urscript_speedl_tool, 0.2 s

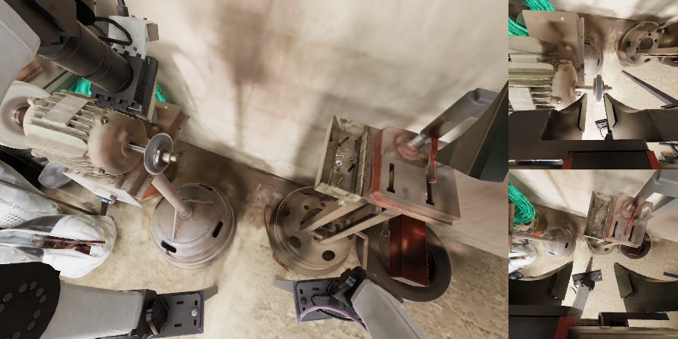R 287 197 127, 8 71 70, 99 1 -12, 87. L -211 316 291, 7 89 45, 97 4 -23, 36. Camera 1552, 3 88 47, 100 -4 0

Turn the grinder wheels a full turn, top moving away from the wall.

speedl(in_tool([0.000, 0.000, 0.000, 0.00, 0.00, 0.00]), a=5) # right
rq_move(0) # right
speedl(in_tool([0.000, 0.000, 0.000, 0.00, 0.00, 0.00]), a=5) # left
rq_move(146) # left
